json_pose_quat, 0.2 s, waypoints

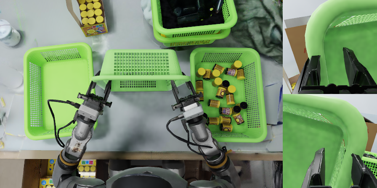R 312 -90 282, 88 39 27, 34 -92 21, 28. L 311 116 296, 87 -38 31, -32 -92 -22, 28. Camera 144 5 875, 20 1 -98, 0 -100 -1
{"right": {"position": [0.312, -0.090, 0.282], "rotation": [0.078, -0.574, -0.189, -0.793], "gripper": 0.028}, "left": {"position": [0.311, 0.116, 0.296], "rotation": [0.074, 0.557, -0.184, 0.807], "gripper": 0.028}}

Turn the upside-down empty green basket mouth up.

{"right": {"position": [0.329, -0.084, 0.300], "rotation": [0.093, -0.577, -0.152, -0.797], "gripper": 0.015}, "left": {"position": [0.329, 0.106, 0.304], "rotation": [0.098, 0.572, -0.149, 0.801], "gripper": 0.015}}
